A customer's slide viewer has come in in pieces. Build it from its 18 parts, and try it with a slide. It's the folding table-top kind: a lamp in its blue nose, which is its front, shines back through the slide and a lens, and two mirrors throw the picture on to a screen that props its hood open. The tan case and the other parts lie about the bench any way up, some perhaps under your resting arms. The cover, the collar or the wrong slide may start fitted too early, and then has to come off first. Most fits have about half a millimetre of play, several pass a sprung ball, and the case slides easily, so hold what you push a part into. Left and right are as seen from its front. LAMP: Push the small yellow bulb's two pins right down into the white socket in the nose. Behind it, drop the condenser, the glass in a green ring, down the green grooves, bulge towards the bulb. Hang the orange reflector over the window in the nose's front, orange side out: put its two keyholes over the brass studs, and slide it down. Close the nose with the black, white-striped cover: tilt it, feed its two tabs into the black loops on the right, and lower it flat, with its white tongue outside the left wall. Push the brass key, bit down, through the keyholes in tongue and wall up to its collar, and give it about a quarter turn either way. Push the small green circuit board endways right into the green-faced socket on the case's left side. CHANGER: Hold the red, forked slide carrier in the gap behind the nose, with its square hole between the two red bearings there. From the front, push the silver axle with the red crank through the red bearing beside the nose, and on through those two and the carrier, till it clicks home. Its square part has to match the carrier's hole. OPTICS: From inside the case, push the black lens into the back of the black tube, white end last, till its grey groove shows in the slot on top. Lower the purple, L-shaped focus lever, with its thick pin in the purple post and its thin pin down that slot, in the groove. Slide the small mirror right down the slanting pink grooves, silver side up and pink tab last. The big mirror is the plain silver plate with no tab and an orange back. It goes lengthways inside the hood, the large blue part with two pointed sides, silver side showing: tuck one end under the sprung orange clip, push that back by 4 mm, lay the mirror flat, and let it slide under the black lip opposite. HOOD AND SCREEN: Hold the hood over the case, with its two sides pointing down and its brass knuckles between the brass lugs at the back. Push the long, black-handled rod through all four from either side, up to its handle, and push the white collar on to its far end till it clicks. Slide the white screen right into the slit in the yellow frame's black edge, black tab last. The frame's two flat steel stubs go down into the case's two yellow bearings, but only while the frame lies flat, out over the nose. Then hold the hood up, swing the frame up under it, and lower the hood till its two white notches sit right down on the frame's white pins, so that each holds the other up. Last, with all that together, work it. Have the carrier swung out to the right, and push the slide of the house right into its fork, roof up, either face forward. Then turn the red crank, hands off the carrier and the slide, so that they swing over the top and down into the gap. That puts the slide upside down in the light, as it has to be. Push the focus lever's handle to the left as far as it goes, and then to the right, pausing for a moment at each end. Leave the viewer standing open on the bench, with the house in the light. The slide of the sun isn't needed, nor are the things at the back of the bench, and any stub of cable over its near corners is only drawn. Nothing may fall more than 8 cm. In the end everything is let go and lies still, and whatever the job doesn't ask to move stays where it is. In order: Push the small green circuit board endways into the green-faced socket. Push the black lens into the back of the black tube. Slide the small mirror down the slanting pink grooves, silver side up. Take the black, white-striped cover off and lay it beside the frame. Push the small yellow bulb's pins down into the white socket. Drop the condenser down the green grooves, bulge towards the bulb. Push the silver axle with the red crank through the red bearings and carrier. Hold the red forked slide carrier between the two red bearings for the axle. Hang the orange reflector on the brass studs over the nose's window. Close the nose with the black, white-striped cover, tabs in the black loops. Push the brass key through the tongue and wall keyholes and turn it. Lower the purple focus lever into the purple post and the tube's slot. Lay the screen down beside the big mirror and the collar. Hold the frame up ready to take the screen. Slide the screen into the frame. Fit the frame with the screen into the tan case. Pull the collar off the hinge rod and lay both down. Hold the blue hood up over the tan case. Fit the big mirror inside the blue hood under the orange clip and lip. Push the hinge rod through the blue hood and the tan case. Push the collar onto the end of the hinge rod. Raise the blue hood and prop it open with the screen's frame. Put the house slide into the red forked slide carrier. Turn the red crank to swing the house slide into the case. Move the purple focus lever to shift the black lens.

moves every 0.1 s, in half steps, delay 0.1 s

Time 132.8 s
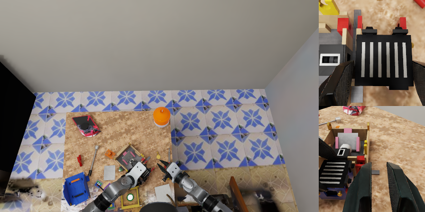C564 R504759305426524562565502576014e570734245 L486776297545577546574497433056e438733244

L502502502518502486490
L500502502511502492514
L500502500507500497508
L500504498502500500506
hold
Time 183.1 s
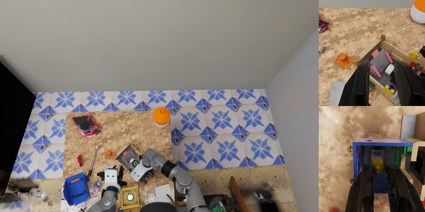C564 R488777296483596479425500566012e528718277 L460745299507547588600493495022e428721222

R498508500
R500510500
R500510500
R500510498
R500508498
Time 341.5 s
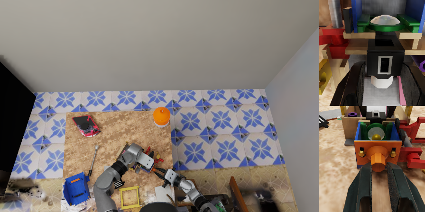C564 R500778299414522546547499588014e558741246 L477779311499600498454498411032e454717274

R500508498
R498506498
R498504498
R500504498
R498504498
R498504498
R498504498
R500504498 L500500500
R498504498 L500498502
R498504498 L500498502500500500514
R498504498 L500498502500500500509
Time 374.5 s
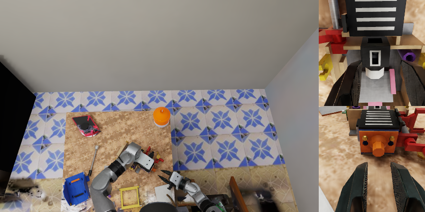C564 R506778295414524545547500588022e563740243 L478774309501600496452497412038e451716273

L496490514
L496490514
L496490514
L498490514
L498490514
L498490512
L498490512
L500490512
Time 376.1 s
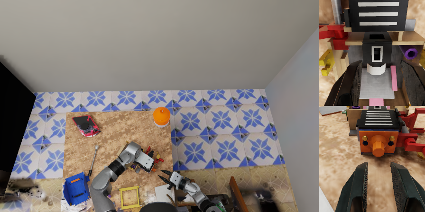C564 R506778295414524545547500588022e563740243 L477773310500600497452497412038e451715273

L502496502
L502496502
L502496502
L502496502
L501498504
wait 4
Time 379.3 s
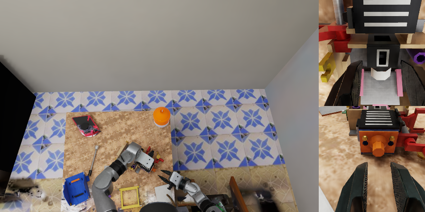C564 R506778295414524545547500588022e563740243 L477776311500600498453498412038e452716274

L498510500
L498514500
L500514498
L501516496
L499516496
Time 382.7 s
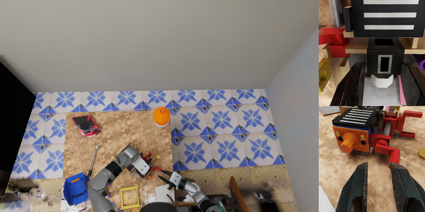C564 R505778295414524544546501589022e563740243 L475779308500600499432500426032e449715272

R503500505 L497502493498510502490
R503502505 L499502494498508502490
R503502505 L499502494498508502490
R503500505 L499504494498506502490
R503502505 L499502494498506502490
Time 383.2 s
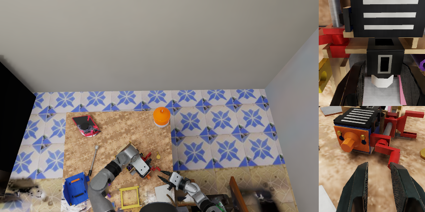C564 R505778295413524544546501589021e563740243 L475779308501600500431501428032e449715272

R503502505 L499502494498506502490
R503500505 L499502494498506502490
R503500505 L499502494498506502490
R503500505 L501502494498506502490
R503500505 L499502494498506502490
R503502505 L499502494498506502490
R503500505 L499502494498506502490
R503500505 L501502494498506502490
R503500505 L499502494498506502490
R503500505 L499502494
R503500505 L499502494
R503500505 L501502494
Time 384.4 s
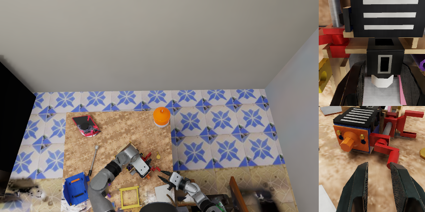C564 R505778295414524544546500589021e563740243 L475779308501600500430501428032e449715272

R501500504 L499502494
L499502494
L499502494
L499502494
L501502496498502500490
L500500500500500500490
L500500498500500500514
L500500498500500500509
L500500498500500500507
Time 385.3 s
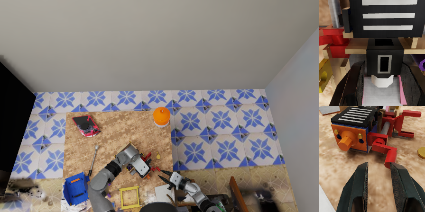C564 R506778295414524546547500588021e563740243 L475779308500600500429500430037e449715272

R497500495 L497500504
R497500495 L497500504
L497500504
L497490504
L497482504
R511490494499498504500 L497472504
R526482490499496506500 L499464506
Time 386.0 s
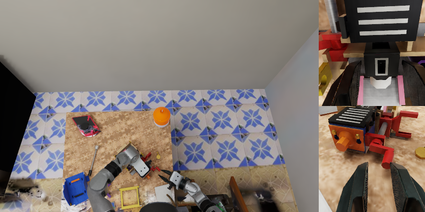C564 R506778296415524546547500588021e564739243 L475778307500600500428499431040e448715272

R552464487501496508500 L501464506
R568452488501496508500 L505468505
R575444487501498506500 L499460510505500493483
R572442488501500504500 L491450517507504491483
R562448491502502500500 L480422529514514488490
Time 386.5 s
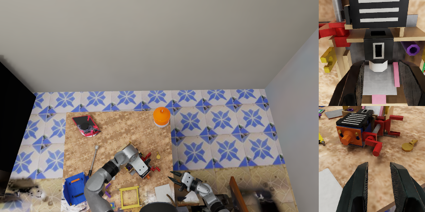C564 R519771292413522543545503589021e572734239 L473772308499600501428500431029e446711272

R553454496503502496500 L479404535520522485500
R539464498 L487406547531534484500
R531476498501502496500 L507420552539546485500
R518486499 L542452557544552492500
R510494499 L560476557547550499500
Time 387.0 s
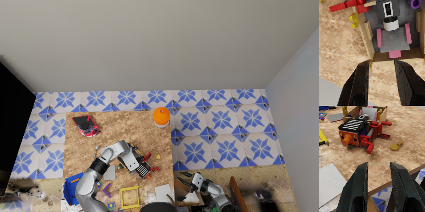C564 R528763291413523544545501589021e579726236 L471755316510598518414517452024e442704270

R506498501 L596502550546546507500
R508500501 L619512542545542511500
R508500501 L623526528538532520500
R508500501 L619536515531522525500
R508500501 L583556500516506527500
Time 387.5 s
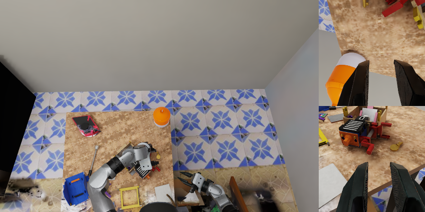C564 R528763291413523544545501589021e579726236 L494759322513591540402518490024e452708276

R508500501 L552570491506494527500
R508500501 L516574490499484522500
R508500501 L501570490495482518500
R504500501 L492552497496484512500
L494538499497488510500
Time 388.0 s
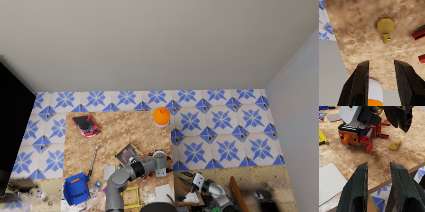C564 R529763291413524544546501589021e579725236 L505774318498591541401502489024e467716278

L496518501499492504500
L497508504
L497500504
L497500504
hold
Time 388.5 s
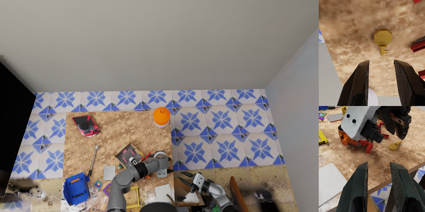C564 R529763291414524544546501589021e580725236 L504778318493592540401499485024e470718277

hold
hold
hold
hold
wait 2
L500504502
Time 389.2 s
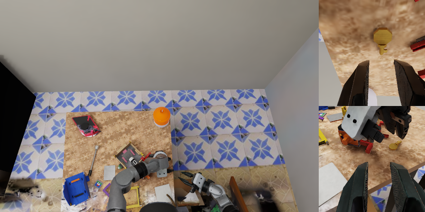C564 R529763291414524544546501589021e580725235 L504778318493591540401499484024e470718277

L497508504498496500500
L497512504
L500510502
L500512500498498498500
L500512502
L499514504
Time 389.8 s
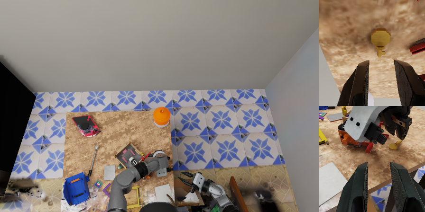C564 R529763291414524544546501589021e580725235 L503780319492592539402499482024e471719277

L501510504
L499512504
L499512504
L499514504
L499512504
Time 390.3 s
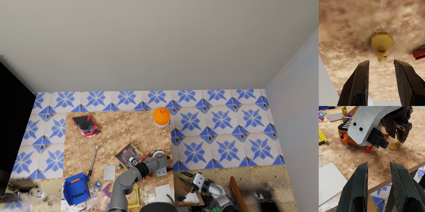C564 R529763291414524544546501589021e580725235 L503782320493592539402500482024e473719276

L499512504
L499512504
L497512504
L497510504
L500506502
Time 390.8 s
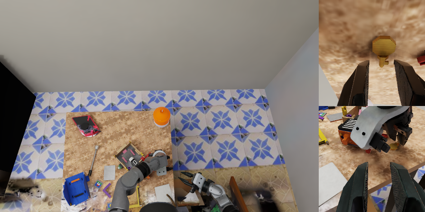C564 R529763291414524544546501589021e580725235 L503784321493592539402501482024e475720276

L500504500
hold
hold
L500502500500500502476
L500502500500500502476
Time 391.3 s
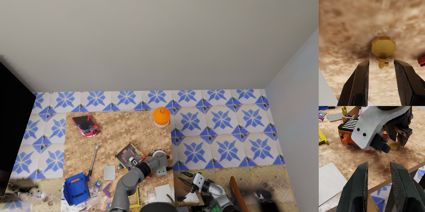C564 R529763291414524544546501589021e580725235 L503785321493592539402500481017e476720276

L498502500500498502489
L500500498498500500491
L500500498498500500491
L500502498498500500491
hold
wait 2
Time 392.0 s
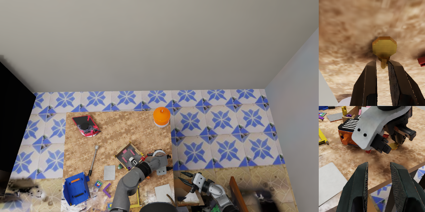C564 R529763291414524544546501589021e580725235 L503785322492592539402500481010e476720276

hold
L501484496
L501466494496496497491
L508454473484486484491
L521448455474474468491
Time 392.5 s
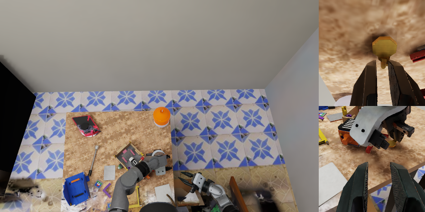C564 R529763291414524544546501589021e580725235 L502783321491592537402499480010e473720276

L525452437464464456491
L531458426459460451491
L532462422457460449491
L533460424457458447491
L533462424457458447491
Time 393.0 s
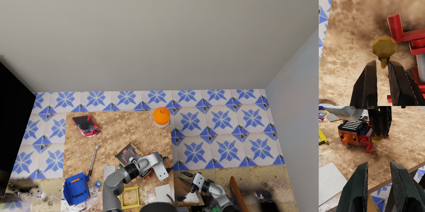C564 R529763291414524544546501589021e579726235 L503776306511599510414515451010e461721274

L531464428457458447491
R492504489507498505513 L529468429457458449491
R481508477512494512513 L528472431457458449491
R469514461523490522508 L527476439462462454491
R463518448527488524500 L522478447468466457491
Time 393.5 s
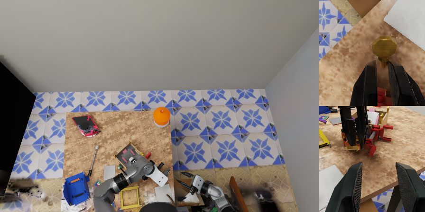C564 R527763289412517544545499590033e577729234 L508774289545589487442518421010e451728266

R464520444527488522500 L518480462477476466491
R470518445525488520500 L514482474483482475491
R476516456518488515500 L512484488492490485491
R483512467514492512500 L507488495497494492491
R491508480507496505500 L504490499
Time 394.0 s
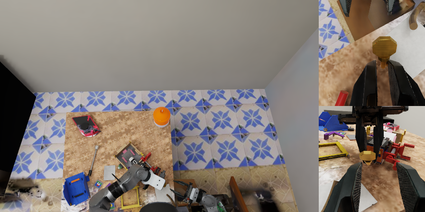C564 R520766279408495538538489592034e566739233 L510772282562577483458514410010e447733258

R494504489 L502492498
R497502493 L502492498
R497502495 L502492498
R495502495 L504490499
R495504495 L502492498
R495502495 L502492498
R495502495 L504490499
R495502495 L504490499
R495502493 L504492499
R495502493 L504490499
R495502495 L504490499
R495502493 L504490499
R495502495 L504490499
R495502495 L504490499
R495502495 L504490499
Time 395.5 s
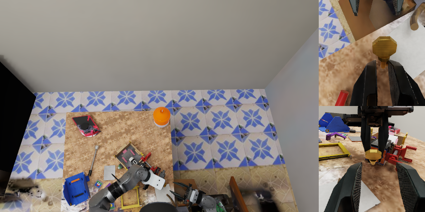C564 R519766278408492538538487591034e564740233 L510772282562576483459514410010e447733258

R495502495 L502494498
R495502495
R495502495
R495502495
R495502495
R495502495
R495502495
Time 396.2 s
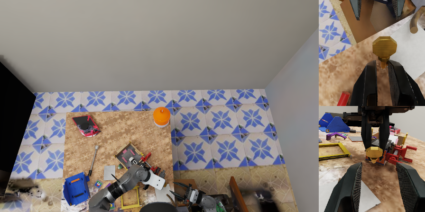C564 R519766278408492537538487592034e564740233 L511771282563576483459514410010e447733258

R497502495
hold
hold
hold
R498502498502500502500
R498504498501502504500
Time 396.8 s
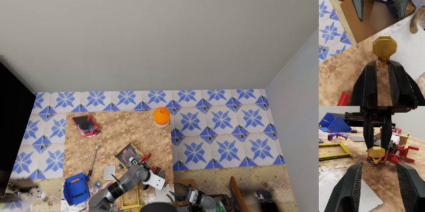C564 R519767277407492537537487592034e564741233 L511771282563576483459514410010e446733258

hold
R504502503
R504500503
hold
hold
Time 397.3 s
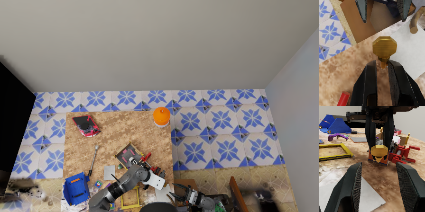C564 R518767277408490537538488592034e562742233 L511771282563576483459514410010e446733258

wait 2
R495498505
R489498506
R485498506
R483498504502500500500
R481498503
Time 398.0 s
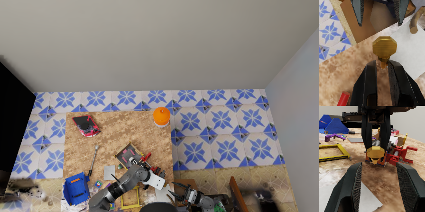C564 R518767278408490539540487591034e562742234 L511771282563576483459514410010e446733258

R481496503
R483496504
R481496503
R483498504
R481498503
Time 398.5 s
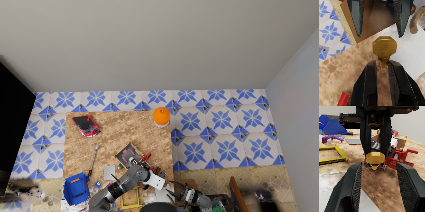C564 R515767280409490539541487590034e561742234 L511771282563576483459514410010e446733258

R479498505
R481498503
R486498500
R492498499
R494498497
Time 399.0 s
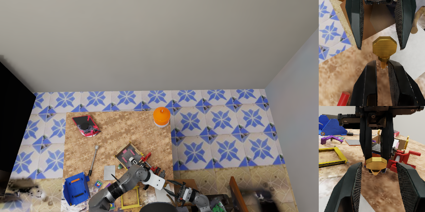C564 R512766281409490539540487591034e561742235 L511771282563576483459514410010e446733258

R494498497
R494498497
R496500497
R496500497
R496500497
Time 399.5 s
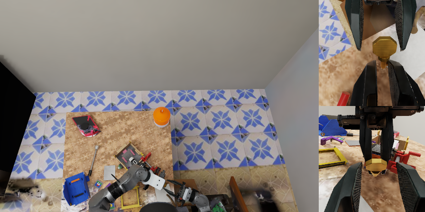C564 R512766281408490539540487591034e561742235 L511771282563576483459514410010e446733258

R496500497
R496500497
R496500497
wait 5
R500498500500500500466
R500498500500500500466
R500500500500500500480
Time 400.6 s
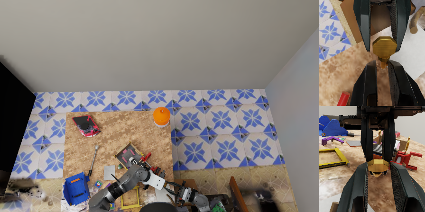C564 R511766281408490539540487591021e561742235 L511771282563575483459514410010e446733258

R500500500500500500481
R500500500500500500481
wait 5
L500500500500500500514
L500500500500500500512
L500500500500502500509
hold
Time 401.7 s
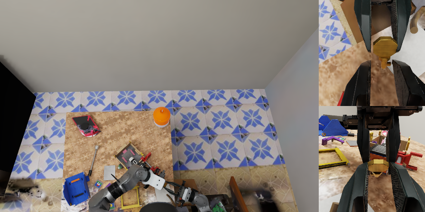C564 R511766281408490538539487591020e561742235 L511771282563575483459515410020e446733258

hold
hold
L492492503
L485482504500498502500
L475468508
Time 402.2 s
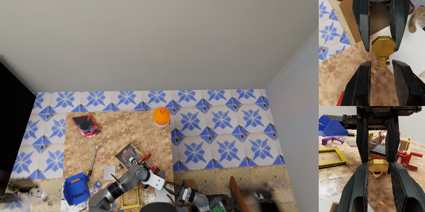C564 R511766280408490538539487591020e561742235 L510771282563576483458514410020e446732258

L470458514
L453462530508506515500
L439470544512512528500
L416488564519520547500
L396508578523522562500
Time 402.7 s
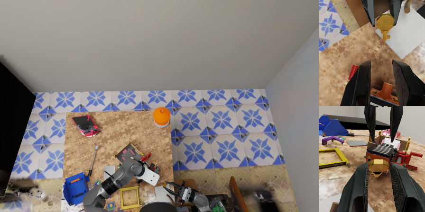C564 R511766280408490538539487591020e561742235 L501763287554583484452514413020e443726261

L391526581525522566518
L394536575523522564517
L410538562518518553510e514462528
L425536554516516545500e517468525
L442530538511510532500
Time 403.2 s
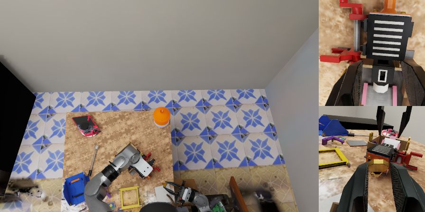C564 R511766280408490538539487591020e561742235 L481768302513599493434504425037e445717269

L453526530509506524500
L475512521506504513500
L486502514505500507500
L492496511503498505500
L494494511
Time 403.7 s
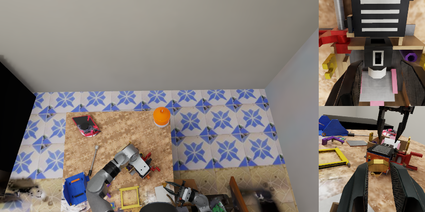C564 R511766280408490538539487591020e561742235 L475773306501600496430498428037e447715271

L495496509
L495496509
L495494509
L495494509
L495494509
L497494510
L495494509
L497494510
L497494510
L497494510
L497494510
L497494510
L497494510
L497494510
L497496508
L497498506
